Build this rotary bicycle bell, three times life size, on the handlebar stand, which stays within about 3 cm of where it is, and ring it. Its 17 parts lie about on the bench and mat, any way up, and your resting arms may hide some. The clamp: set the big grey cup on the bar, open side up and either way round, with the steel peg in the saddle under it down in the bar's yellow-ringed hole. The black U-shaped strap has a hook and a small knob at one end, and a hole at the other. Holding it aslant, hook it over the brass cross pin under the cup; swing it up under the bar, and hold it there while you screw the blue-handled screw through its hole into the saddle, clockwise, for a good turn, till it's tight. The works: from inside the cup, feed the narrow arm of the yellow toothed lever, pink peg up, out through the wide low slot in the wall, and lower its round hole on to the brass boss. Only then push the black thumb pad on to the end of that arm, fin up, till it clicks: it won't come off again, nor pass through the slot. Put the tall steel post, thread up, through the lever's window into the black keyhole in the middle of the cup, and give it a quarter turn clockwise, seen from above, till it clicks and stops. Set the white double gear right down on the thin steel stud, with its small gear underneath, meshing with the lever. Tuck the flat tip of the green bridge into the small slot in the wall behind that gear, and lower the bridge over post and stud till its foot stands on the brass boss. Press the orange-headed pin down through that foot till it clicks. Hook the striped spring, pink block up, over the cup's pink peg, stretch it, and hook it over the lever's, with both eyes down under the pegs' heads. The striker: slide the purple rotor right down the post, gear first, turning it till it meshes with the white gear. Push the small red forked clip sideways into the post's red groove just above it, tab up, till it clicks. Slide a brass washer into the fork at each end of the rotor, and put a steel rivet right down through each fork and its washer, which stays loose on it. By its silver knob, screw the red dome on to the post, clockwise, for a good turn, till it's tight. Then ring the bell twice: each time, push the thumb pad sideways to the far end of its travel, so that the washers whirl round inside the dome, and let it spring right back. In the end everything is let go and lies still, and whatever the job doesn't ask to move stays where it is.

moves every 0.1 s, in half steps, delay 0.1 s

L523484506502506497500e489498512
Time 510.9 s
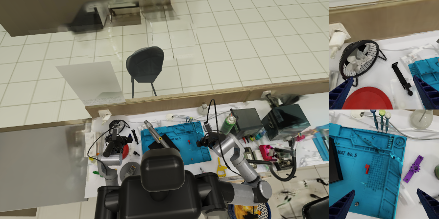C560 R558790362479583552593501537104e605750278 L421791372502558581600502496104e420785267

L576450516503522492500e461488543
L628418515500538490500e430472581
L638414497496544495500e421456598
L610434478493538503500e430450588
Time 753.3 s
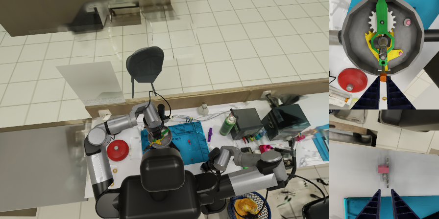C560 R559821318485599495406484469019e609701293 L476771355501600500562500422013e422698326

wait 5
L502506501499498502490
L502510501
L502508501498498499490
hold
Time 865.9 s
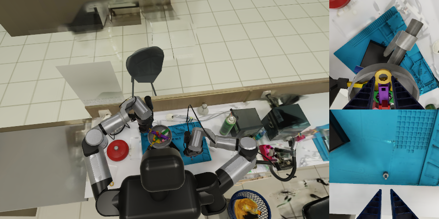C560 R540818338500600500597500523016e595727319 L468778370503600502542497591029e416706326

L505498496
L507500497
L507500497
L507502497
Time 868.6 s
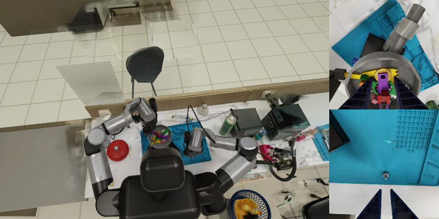C560 R540818338500600500597500523016e595727319 L474777367504600501543497590038e418705326

L495428521502498487500
L493416549506494473500
L497428561508494464500
L493436568507490461500
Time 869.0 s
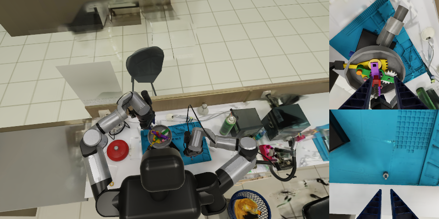C560 R540818338500600500597500523016e595727319 L473762376524597506539485591038e414703325

L494436566505490460500
L490438564505492460500
L487438561505492460500
L479444551504490462500
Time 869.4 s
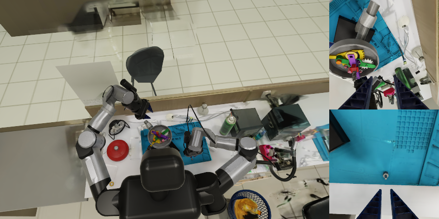C560 R540818338500600500597500523016e595727319 L472751387546588510531473591038e410704324

L475450544504490462500
L463460523507492461500
L452470506507492461500
L448486477505492465500
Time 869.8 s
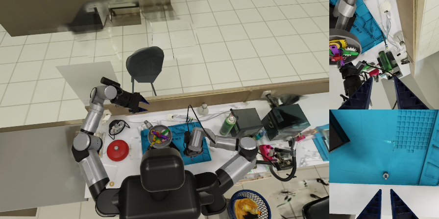C560 R540818338500600500597500523016e595727319 L464741392570569518514462591038e399710318

L454496454505494465500
L465504459504498476500
L474506453503498478500
L479496439505496472500
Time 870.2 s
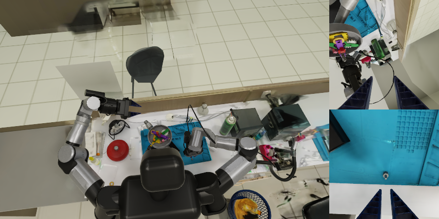C560 R540818338500600500597500523016e595727319 L459740384581555522505457590038e385717308

L475504449503496478500
L484504445503498478500
L485498437505496472500
L484506445503494478500
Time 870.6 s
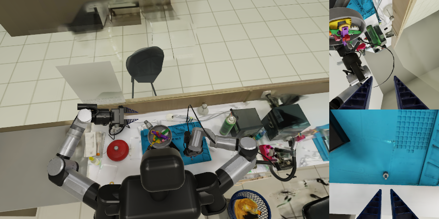C560 R540818338500600500597500523016e595727319 L454740371589536527492454589038e374722292

L488504443501496477500
L489498439503496475500
L488506443502496479500
L494504467501498488500
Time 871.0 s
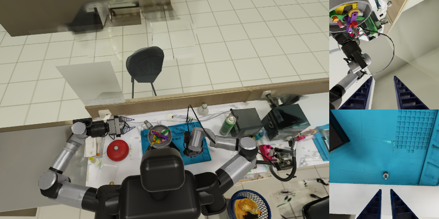C560 R540818338500600500597500523016e595727319 L452740361593521529483454587038e369726279

L495502475501498488500
L494496474503498488500
L492502473501498488500
L493500478501498491500e500534468
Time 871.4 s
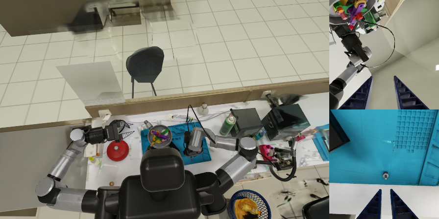C560 R540818338500600500597500523016e595727319 L451740356594514530479454586038e367728273

L495500482500498493500e504540473
L499496484502498494500
L497498486502498494500
L497500486502500494500
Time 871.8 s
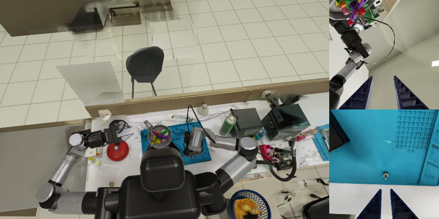C560 R540818338500600500597500523016e595727319 L450740353594509532475455586038e368734268

L496500488501500496500
L498498489501500496500e506530485
L500498493e506528487
hold
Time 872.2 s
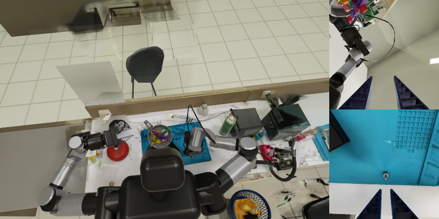C560 R540818338500600500597500523016e595727319 L450740351595507532474455586038e368736266

hold
hold
hold
R507506490494500498513
R512512482487500498514
